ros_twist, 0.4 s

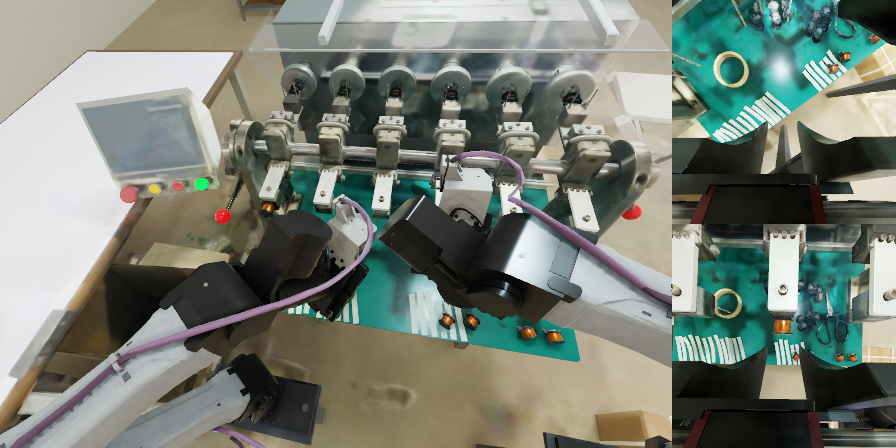R 255 18 216, 76 0 -65, 1 -100 2, 49. L 186 175 182, 56 -41 -72, -59 -81 1, 46. Camera -11 98 680, 53 18 -83, 19 -98 -10

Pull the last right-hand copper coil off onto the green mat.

right_twist: {linear: {x: 0.023, y: 0.001, z: 0.003}, angular: {x: 0.00, y: 0.01, z: 0.01}}
right_gripper: {position: 0.051}
left_twist: {linear: {x: 0.000, y: 0.000, z: 0.004}, angular: {x: 0.00, y: 0.00, z: 0.00}}
left_gripper: {position: 0.047}
